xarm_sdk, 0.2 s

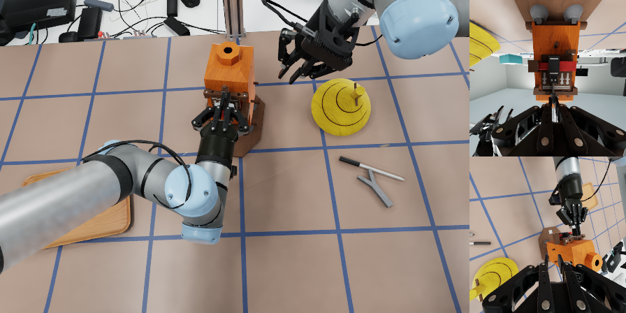R 598 -118 276, 1 44 -90, 31 85 42, 24. L 581 21 223, 99 -17 0, 17 99 0, 9. Camera 166 -19 798, 42 4 -91, -3 -100 -5
right.set_servo_cartesian([597.8, -118.5, 276.1, 155.2, -7.4, 163.2])
right.set_gripper_position(238)
left.set_servo_cartesian([581.4, 21.0, 223.3, 70.3, 89.8, 60.5])
left.set_gripper_position(92)

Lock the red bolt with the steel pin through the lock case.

right.set_servo_cartesian([597.8, -118.3, 276.0, 155.2, -7.4, 163.2])
right.set_gripper_position(236)
left.set_servo_cartesian([581.4, 21.0, 218.4, 100.9, 89.8, 91.1])
left.set_gripper_position(3)
